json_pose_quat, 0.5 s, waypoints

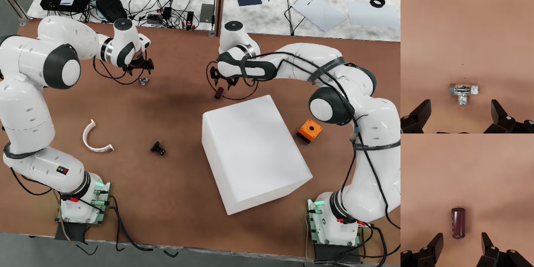R 542 -38 89, -2 2 -100, -31 -95 -1, 60. L 591 381 76, 13 2 -99, 18 -98 0, 88. Camera -229 21 1134, 43 3 -90, 8 -100 1
{"right": {"position": [0.542, -0.038, 0.089], "rotation": [0.009, -0.988, 0.156, 0.012], "gripper": 0.060}, "left": {"position": [0.591, 0.381, 0.076], "rotation": [0.004, -0.994, -0.090, -0.065], "gripper": 0.088}}

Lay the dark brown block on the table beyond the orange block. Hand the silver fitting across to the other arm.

{"right": {"position": [0.550, -0.024, 0.079], "rotation": [0.000, -0.987, 0.162, 0.003], "gripper": 0.061}, "left": {"position": [0.591, 0.380, 0.076], "rotation": [0.004, -0.994, -0.090, -0.066]}}
